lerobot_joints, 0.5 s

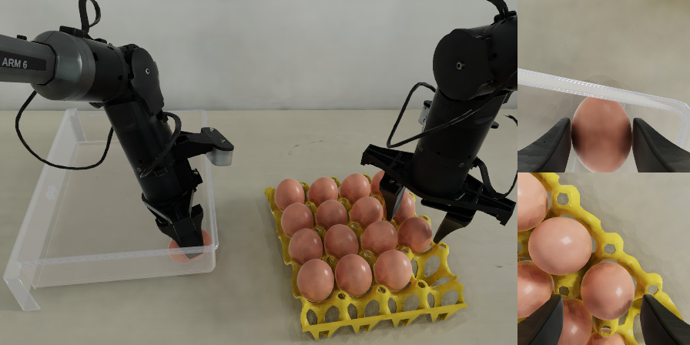R joints 17 110 -73 -2 52 54, 361 -199 78, 7 -2 -100, -59 -81 -3, 53. L joints -21 130 -93 -20 65 56, 368 87 40, -18 -25 -95, -90 -35 26, 42. Camera 14 3 457, 75 -1 -66, -1 -100 1
{"right_j1.pos": 16.5, "right_j2.pos": 110.4, "right_j3.pos": -72.6, "right_j4.pos": -1.7, "right_j5.pos": 52.1, "right_j6.pos": 53.5, "right_grip.pos": 53, "left_j1.pos": -21.2, "left_j2.pos": 129.6, "left_j3.pos": -93.5, "left_j4.pos": -19.9, "left_j5.pos": 64.7, "left_j6.pos": 56.3, "left_grip.pos": 42}

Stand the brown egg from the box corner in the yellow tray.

{"right_j1.pos": 20.0, "right_j2.pos": 101.3, "right_j3.pos": -70.4, "right_j4.pos": 6.6, "right_j5.pos": 49.2, "right_j6.pos": 44.5, "right_grip.pos": 61, "left_j1.pos": -18.6, "left_j2.pos": 120.4, "left_j3.pos": -90.3, "left_j4.pos": -28.7, "left_j5.pos": 66.6, "left_j6.pos": 23.5, "left_grip.pos": 36}
